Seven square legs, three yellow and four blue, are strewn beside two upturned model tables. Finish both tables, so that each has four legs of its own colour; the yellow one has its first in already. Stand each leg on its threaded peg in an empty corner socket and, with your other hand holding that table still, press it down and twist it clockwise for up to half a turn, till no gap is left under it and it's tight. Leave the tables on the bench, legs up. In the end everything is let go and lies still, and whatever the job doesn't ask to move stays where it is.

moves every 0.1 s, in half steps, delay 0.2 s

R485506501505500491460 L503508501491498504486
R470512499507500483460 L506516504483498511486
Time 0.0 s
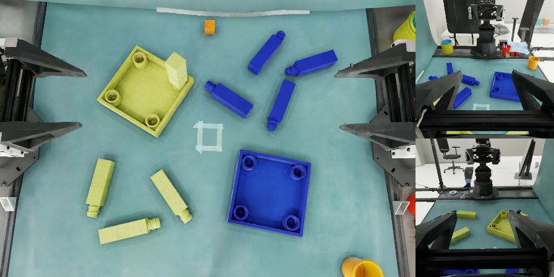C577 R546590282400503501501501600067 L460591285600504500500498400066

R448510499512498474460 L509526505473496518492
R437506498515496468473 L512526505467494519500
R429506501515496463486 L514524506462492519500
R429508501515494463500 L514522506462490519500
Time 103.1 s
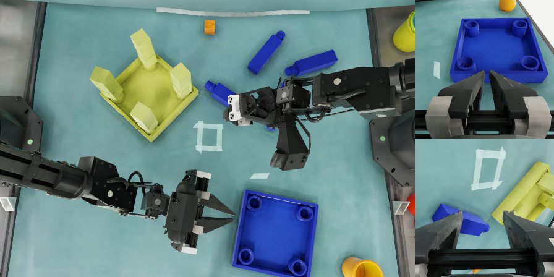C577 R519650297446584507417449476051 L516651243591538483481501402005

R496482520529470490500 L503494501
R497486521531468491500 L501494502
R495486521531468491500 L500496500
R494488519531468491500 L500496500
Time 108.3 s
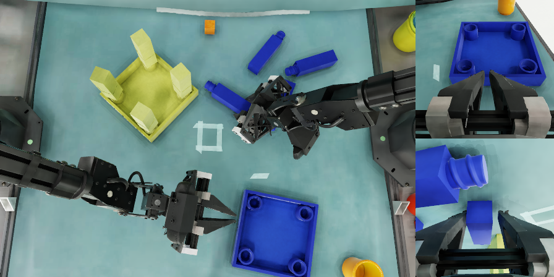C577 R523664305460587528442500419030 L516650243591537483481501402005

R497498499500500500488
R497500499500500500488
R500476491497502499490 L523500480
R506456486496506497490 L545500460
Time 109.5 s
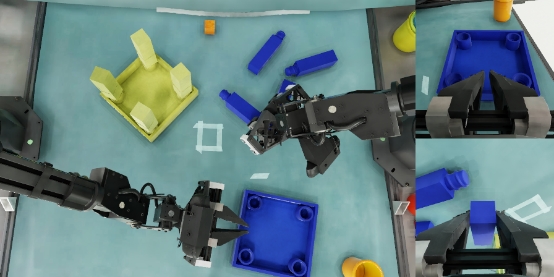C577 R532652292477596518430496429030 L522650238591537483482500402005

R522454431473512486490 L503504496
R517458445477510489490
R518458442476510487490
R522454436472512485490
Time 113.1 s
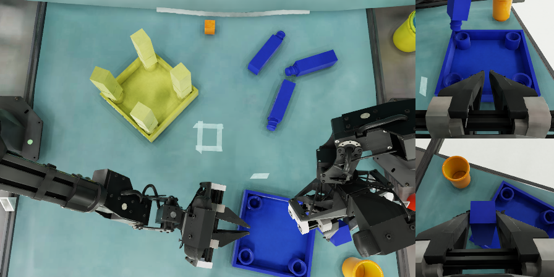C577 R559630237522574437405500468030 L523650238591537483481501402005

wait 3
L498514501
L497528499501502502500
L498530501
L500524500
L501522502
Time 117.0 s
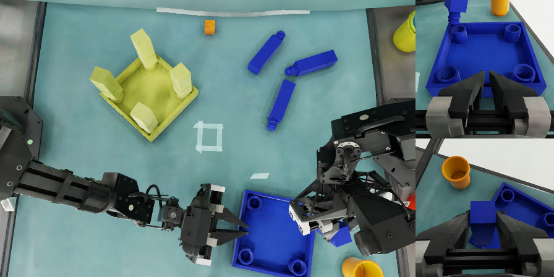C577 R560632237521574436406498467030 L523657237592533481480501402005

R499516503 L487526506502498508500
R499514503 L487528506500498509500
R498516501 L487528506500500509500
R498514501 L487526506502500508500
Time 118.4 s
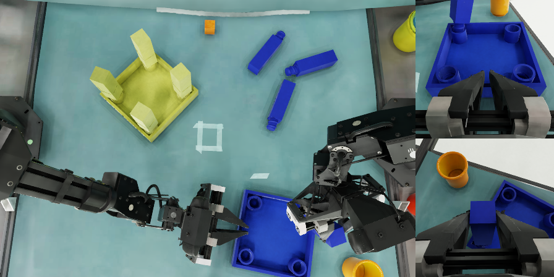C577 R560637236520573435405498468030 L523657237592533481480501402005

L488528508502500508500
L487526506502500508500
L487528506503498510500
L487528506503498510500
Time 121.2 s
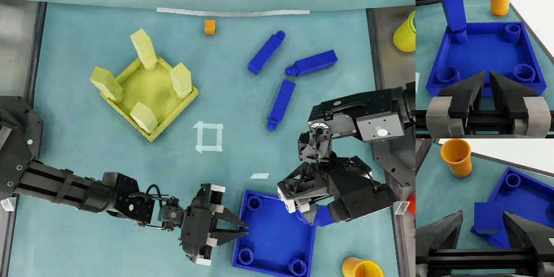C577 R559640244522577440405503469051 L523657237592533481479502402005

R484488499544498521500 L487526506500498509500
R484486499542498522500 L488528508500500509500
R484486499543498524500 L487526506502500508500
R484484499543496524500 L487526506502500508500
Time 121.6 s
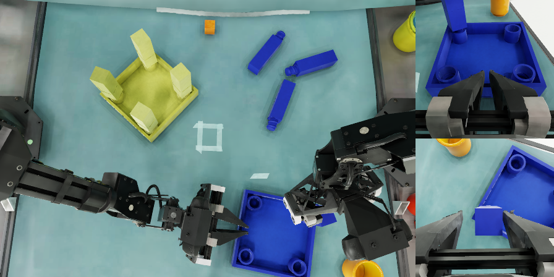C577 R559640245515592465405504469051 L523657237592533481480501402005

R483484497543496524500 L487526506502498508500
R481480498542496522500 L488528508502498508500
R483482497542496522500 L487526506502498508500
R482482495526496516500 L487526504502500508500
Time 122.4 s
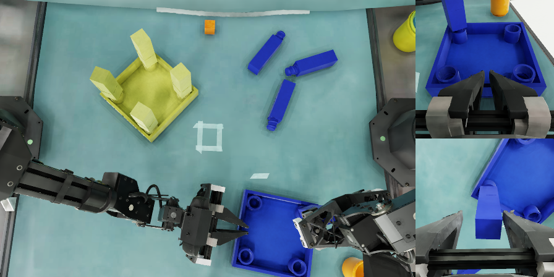C577 R558639245503600501406503467051 L523657237593533481480501402005

R488490493 L488526508502498508500
R490492494 L488526508502498508500
R494494496 L487528506503500510500
R496496497 L487526506502498508500
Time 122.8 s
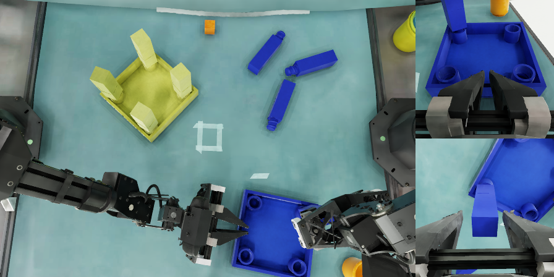C577 R557638245501600501405501468051 L523657237592533481480501402005

L487526504502500508500
L487526506502500508500
L487528506502500508500
L487528506502500508500
L488526508502498508500
L488528508503498510500
L487526504502500508500
L487528506502498508500
L487526506502500508500
L487528506502500508500
R499500498500502500492 L487526506502500508500
R496502497500506500492 L487528506500498509500
R499502498500504500484 L487528506502498508500
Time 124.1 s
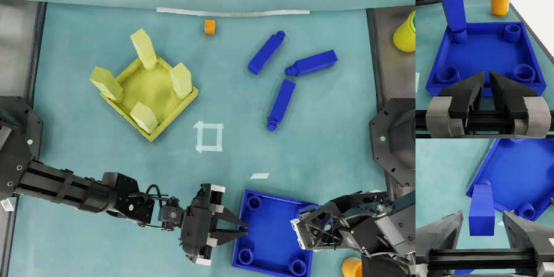C577 R556638245500600501405501469046 L523657237592533481480501402005

R498502501500502500484 L487526506502498508500
R504510503501500497484 L487526506500498509500
R504516504502500495484 L487526506502500508500
R507522505502500495484 L487528506502500508500
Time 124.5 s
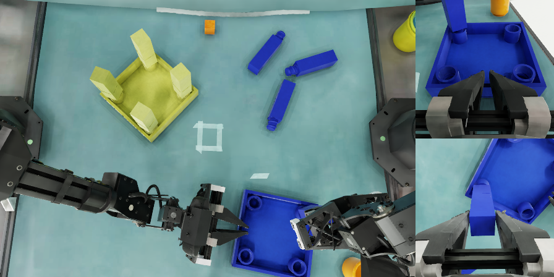C577 R556637244500600500405500470030 L523657237593533481480501402005

R510526506504500494492 L487528506502500508500
R510530506503500492492 L488528508502498508500
R513534509505500491492 L487526506502498508500
R511532508504502494490 L488528508502500508500
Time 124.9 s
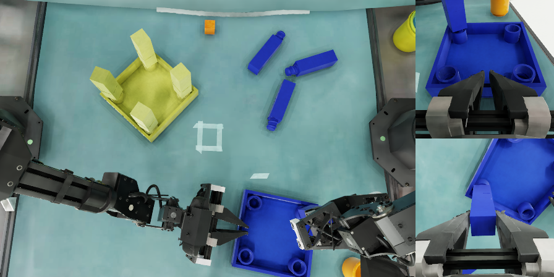C577 R556638244500600500405500470030 L523657237593533481480501402005

R511530508504500494490 L488526508502500508500
R511530508505520493490 L487526506502500508500
R511530508505538493490 L487526506500498509500
R511532508505550493490 L488526508502498508500
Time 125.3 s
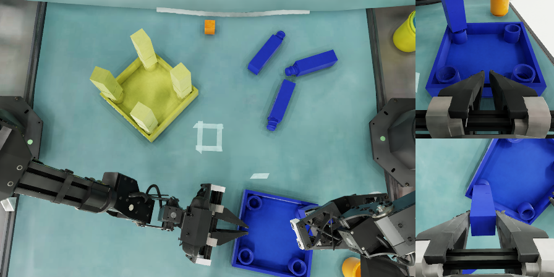C577 R556638244500600500403500477030 L523657237592533481479501402005

R511532508505552493490 L487526506500498509500
R511532508505552493490 L487526506500498509500
R510530506504552494490 L487526506502498508500
R510526506504552494490 L487528506502500508500
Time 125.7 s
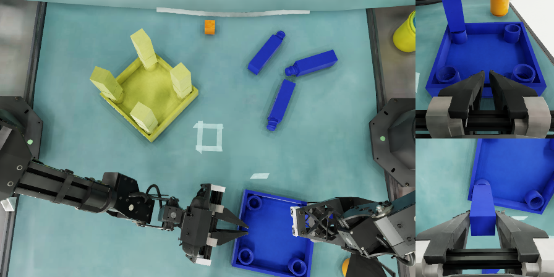C577 R557639244501600501400501510030 L523657237593533481480501402005

R508522507504552496490 L487526506502500508500
R508522507504552496490 L488526508502498508500
R508522507504552496490 L487526506502498508500
R508520507504552496490 L488526508502498508500
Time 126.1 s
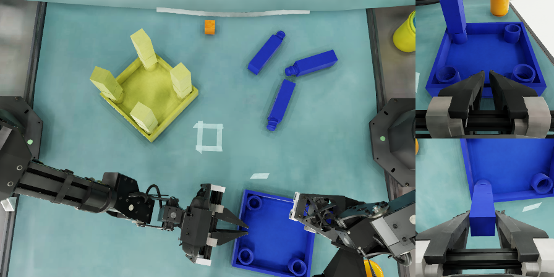C577 R557639244501600501409500541030 L523657237593533481480501402005

R500500500500500500490 L487526506502500508500
R500500500500500500490 L487526506502500508500
L488526508502500508500
L487528506503500510500
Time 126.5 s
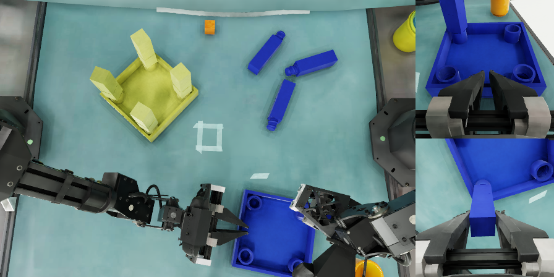C577 R557639244501600501412500548030 L523657237593533481480501402005

L487526506502498508500
L487526506502498508500
L487526506500498509500
L488526508502500508500
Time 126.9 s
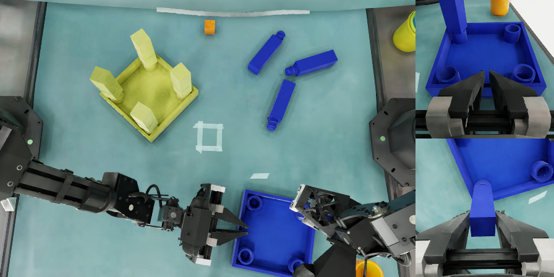C577 R557639244501600501413500549030 L523657237593533481480501402005

L487526506502500508500
L487528506502500508500
L487526506500498509500
R504506503501506497490 L487526506502498508500
R506512504501512497490 L487526506502500508500
R509516505503516496490 L488526508502498508500
R512522507502516495490 L488526508502498508500
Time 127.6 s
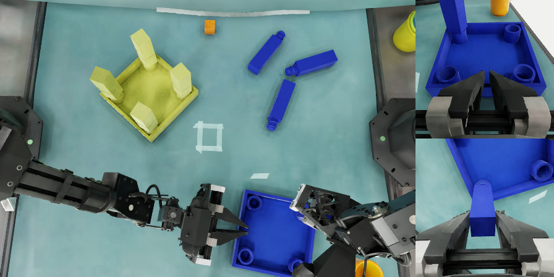C577 R557639244501600501415500553030 L523657237593533481480501402005

R512522505502510495490 L487528506503500510500
R510520506502512495490 L487526506502500508500
R510520506504516494490 L488526508502498508500
R512520507504512494490 L487526506500500509500
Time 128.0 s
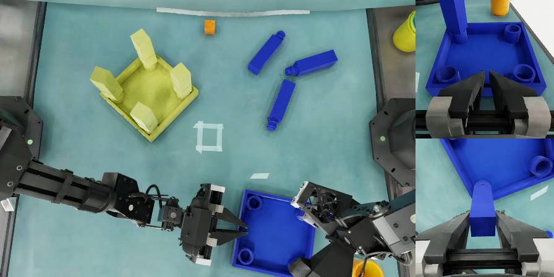C577 R557639244500600501419499559030 L523657237593533481480501402005

R512518507504506494490 L490526507502500508500
R512518505502504495490 L487526506502498508500
R510518506504502494490 L488526508502498508500
R512520505504502494490 L487528506502498508500
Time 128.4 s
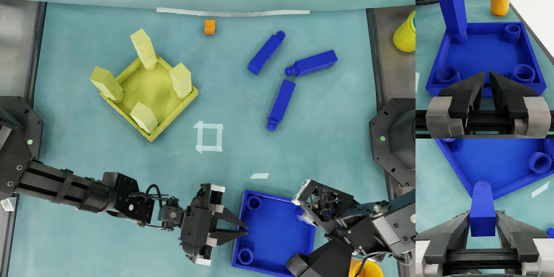C577 R557639244500600501421499562030 L523657237593533481480501402005

R512518505502502495490 L487526506502500508500
R510520506504500494490 L488526508502500508500
R511518508504500494490 L487526506502500508500
R512520507504502494490 L487528506503500510500
R510518506504500494490 L487528506503498510500
R510518506504500494490 L488528508502498508500
R510518506503502492490 L487526506502500508500
R511518508504502494490 L488528508502500508500
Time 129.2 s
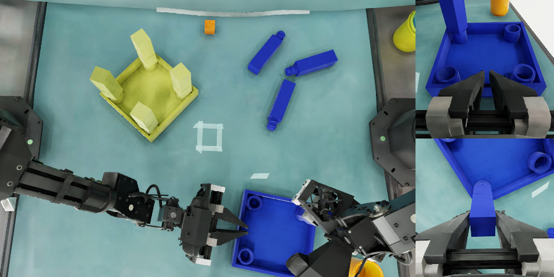C577 R557639244500600501422499562030 L523657237592533481480501402005

R512520505504514494490 L488528508502498508500
R511522508504524494490 L488528508502498508500
R512522507504544494490 L487528506502498508500
R512522507504556494490 L487526506500498509500
R512522507504564494490 L488526508500500509500
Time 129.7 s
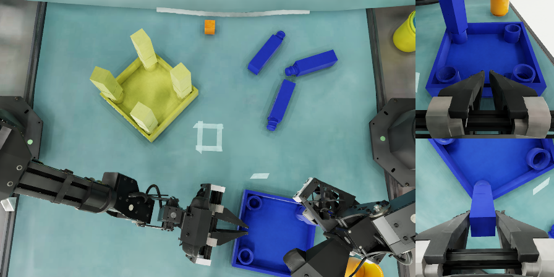C577 R557639244500600501431499572030 L523657237592533481480501402005

R511522508504566494490 L487528506502500508500
R512522507504544494490 L487528506502500508500
R513520509504522494490 L488528508502498508500
R513520509503512492490 L488528508503498510500
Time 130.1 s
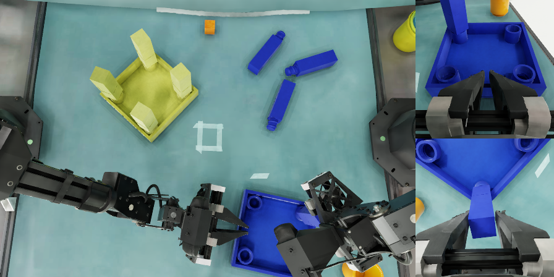C577 R556640243499600501458499591032 L523657237592533481479501402005

R512520510503510492490 L487530506503500510500
R512520510503508492490 L487528506502498508500
R513520509503508492490 L488528508502498508500
R513520509503506492490 L487528506502500508500
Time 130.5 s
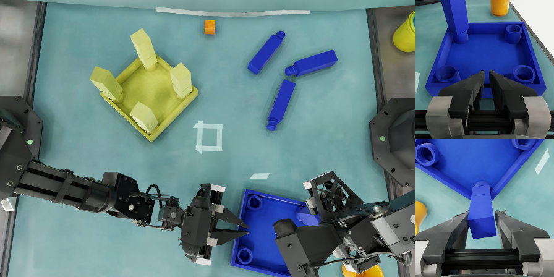C577 R556640243499600501460499592032 L523657237592533481480501402005

R512520510503506492490 L487528506502500508500
R512520510503506492490 L487528506502498508500
R512520510503506492490 L490524507502498508500
R512520510503506492490 L488526508502500508500
R512520510503506492490 L487528506502500508500
R512520510503506492490 L487528506502498508500
R512520510503506492490 L487526506502498508500
R514520511503506492490 L487528506502500508500
R513520509503506492490 L487526506502500508500
R512520512504506494490 L487528506502500508500
R514520511503506492490 L487526506502500508500
R507510505503506492525 L493510504500500504500
R501502502503506492525 L500494500500500500500
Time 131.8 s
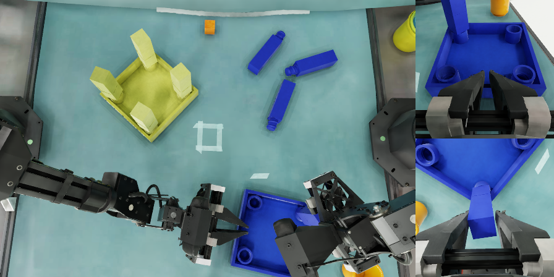C577 R556640243499600501460499592032 L523657237593533481480501402005

R501486502504504494517 L499478503
R496468500 L496464502
R496446502 L487456478499514503500
R496426504 L478454455499528503500
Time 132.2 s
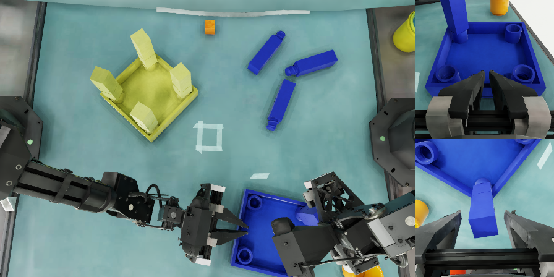C577 R557639243504600503463499593055 L523657237592535481479502402005

R489432532501494497500 L482458449500530500500
R484448557504490494500 L488466453499526498500
R476460579506488490500 L494470456498522496500
R482472558504494496500 L498470470498514496500
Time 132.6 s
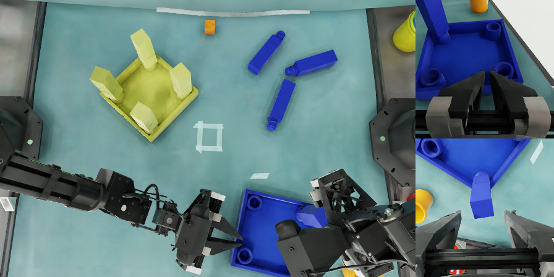C577 R556629248507600504458499591055 L519655229585539466463501407005

R483488560506494495500 L505468473499512494500
R480500568505490493500 L509468473496512493500
R474506584509488491500 L511466468496512493500
R481506565507494492500 L511470477497508495500
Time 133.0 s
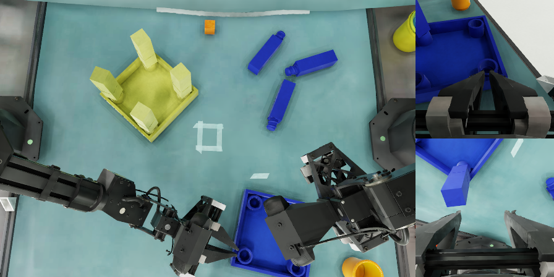C577 R553627258511599508453499588055 L518654225582540459455501411005

R484510562507492492500 L509476487497504495500
R480518568507488492500 L507476492497502495500
R477522585508488489500 L508478494496500496500
R484516562507494492500 L508478494496500496500
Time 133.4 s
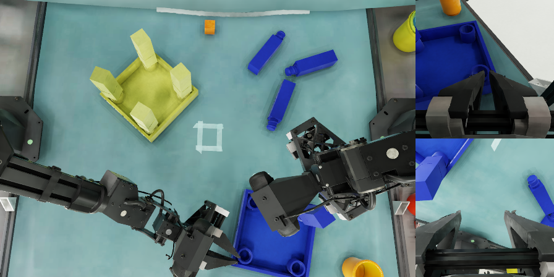C577 R551629267514598511448498585055 L518654223581540457453501412005

R484516562507494492500 L509478496496500496500
R482522567507490492500 L507480496
R479526584508490489500 L505482497
R484518563505494493500 L504484500
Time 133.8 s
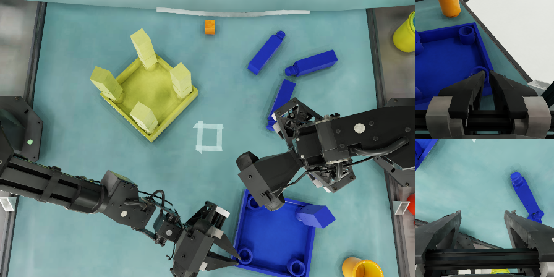C577 R547633280519597517442497581055 L518653223581539456452501412005

R486516563505492493500 L504486500
R483520571507490492500 L504490500
R481524583509488491500 L501496502
R487516564507492492500
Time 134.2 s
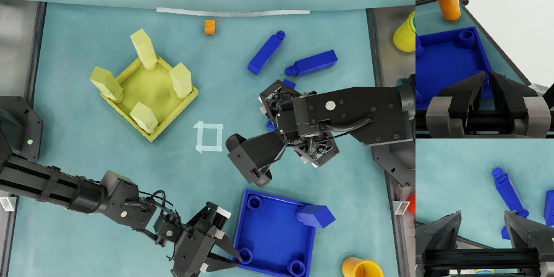C577 R544637290522595521437498578055 L519651222582538456452500412005

R486518563507492492500
R483520571506490490500
R483524582508488489500
R488514566505494493500
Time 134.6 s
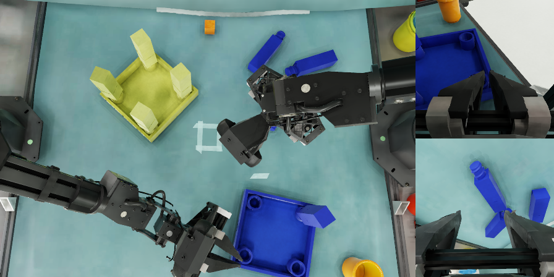C577 R542640299525594525433498574055 L519651222582538456452500412005

R490516565505494493500
R486518571507490492500
R483522584508488489500
R490514565507492492500
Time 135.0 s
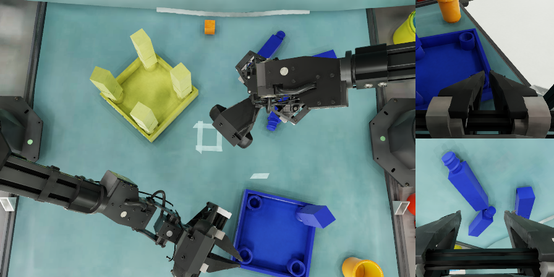C577 R539644310527592529429499570055 L519651222582538456452500412005

R492514560505494493500
R492514555505492493500
R491514558505492493500
R493508553506494495500
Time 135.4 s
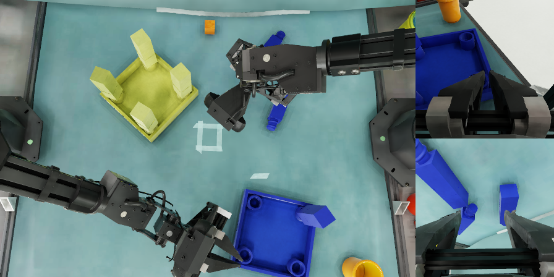C577 R537648319529590533425500567055 L519651222582537456452500412005

R499504538504496496500
R498502532504496496500
R497502530503496496500
R499502530503496496500
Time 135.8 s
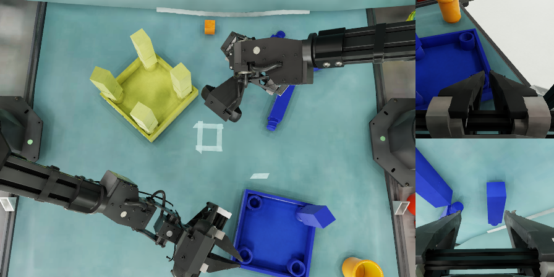C577 R535650325530588536423500564055 L519651222582537456452500412005

R502500530
R501500529503498496500
R501500529503498496500
R500500527503498496500
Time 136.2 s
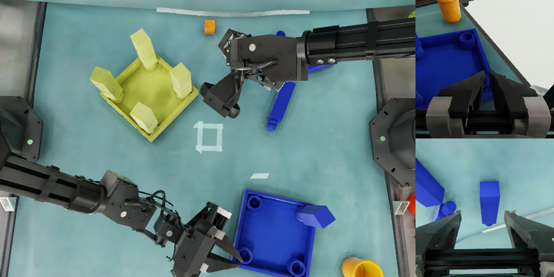C577 R534651328531588538422500563055 L519651222582537456452500412005

R502498521
R504494518
R504494513
R504492512
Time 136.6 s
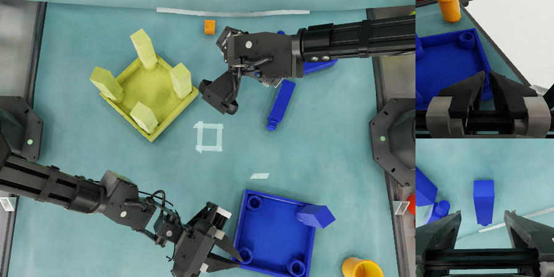C577 R534652330531587538422500562055 L519651222582538456452500412005

R506494513
R505494511
R504494512
R503494505
R502498504
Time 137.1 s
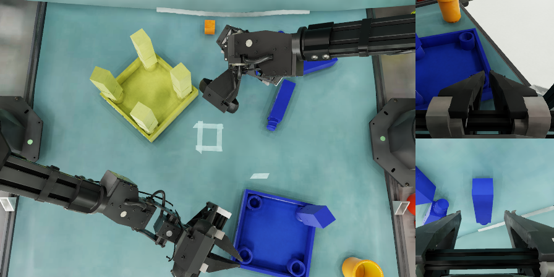C577 R534652332531587539422501562055 L519651222582538456452500412005

hold
hold
R501516502
R501530502
R502542504
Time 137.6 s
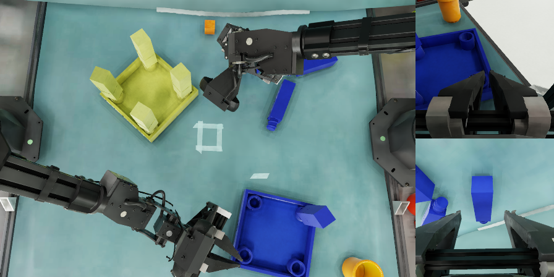C577 R534652332531587539422500562055 L519651222582538456452500412005

R508542503
R512532501
R513528498
R511526499
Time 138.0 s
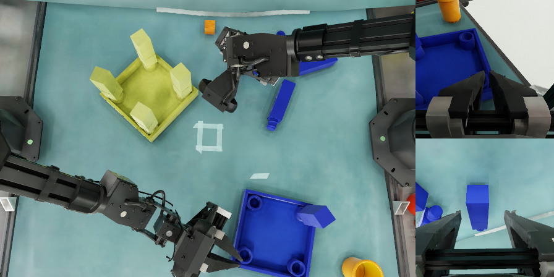C577 R533656333530587539421500561055 L519651222582538456452500412005

R511528499
R512528501
R513528498
R513528500
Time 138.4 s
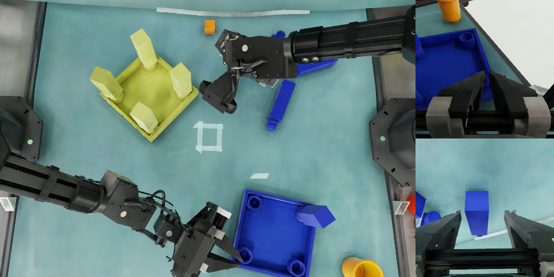C577 R533659333530587539421499561055 L519651222582538456452500412005

R513522498
R513516498
R513512498
R514512497
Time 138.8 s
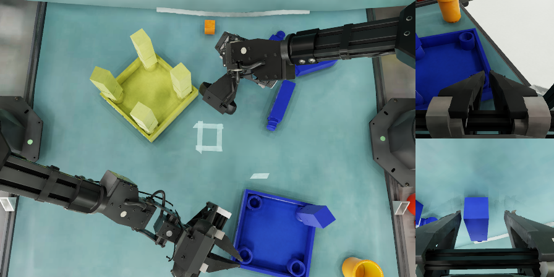C577 R534661333530587539421499561055 L519651222582538456452500412005

R512512496
R512510496
R508508498
R505504497
hold
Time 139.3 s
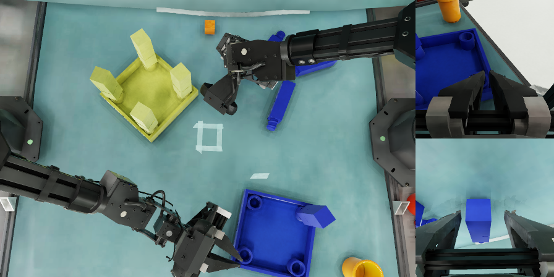C577 R535662333531587539421500562055 L519651222582538456452500412005

hold
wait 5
R500500500500500500461
R500500500500500500461
R500500500500500500475
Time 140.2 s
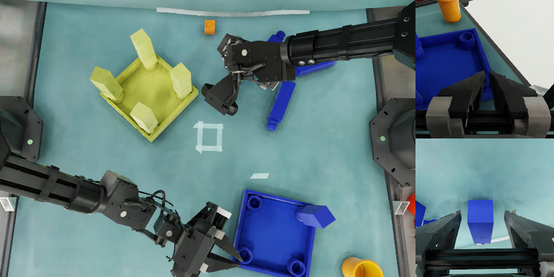C577 R535663333531587539422501562042 L519651222582538456452500412005

R500500500499500498487
R500500500500500500487
R498500501500500500488
R491478487496500504490 L503512496502498499500
R487458473490498507490 L502526490
R476446452483494515490 L502530490500496500500
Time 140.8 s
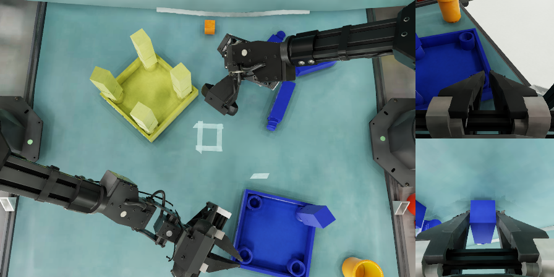C577 R535663333532587538422501563030 L519651223582537457453501412005

R465440437480492523490 L502534490
R466450435482490522490 L502526490
R469458428479490521490 L501528493
R471462423476490523490 L503528496
